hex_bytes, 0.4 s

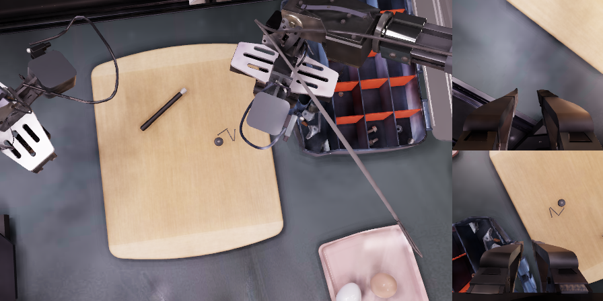R 74 796 199, -9 95 -30, -95 2 32, 11. L -290 765 142, 0 100 0, 68 0 -73, 21. Camera 888, 0 99 16, 100 0 0

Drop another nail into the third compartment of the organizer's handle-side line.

97199E9258A3810620C6C80080080080080080097C
